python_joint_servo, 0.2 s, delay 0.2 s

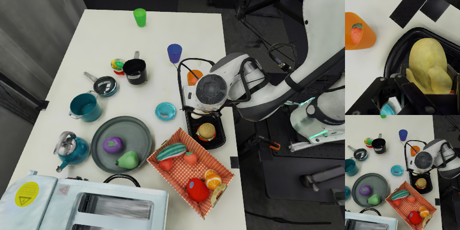R joints 3 12 1 -141 -37 137 -3, 428 -41 106, -14 -42 -90, -63 74 -25, 57. Camera 551 340 746, 2 -45 -89, -100 -5 0
arm.servo_j([0.053, 0.211, 0.018, -2.454, -0.639, 2.383, -0.059])
arm.gripper.move(0.057)

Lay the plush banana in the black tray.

arm.servo_j([0.061, 0.294, -0.001, -2.451, -0.784, 2.446, -0.021])
arm.gripper.move(0.018)
